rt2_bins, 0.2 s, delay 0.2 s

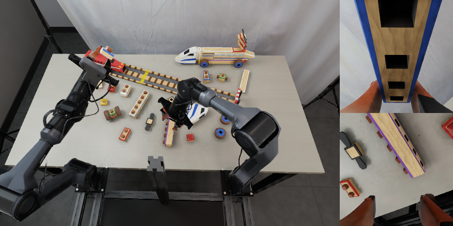R 201 -25 151, -9 30 -95, -64 -75 -17, 51. L 316 191 413, 95 -30 11, -17 -77 -62, 31. Camera -192 -49 903, 50 3 -86, 3 -100 -2

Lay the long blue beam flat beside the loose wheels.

0 123 126 138 145 133 120 125 127 110 117 133 127 110 209
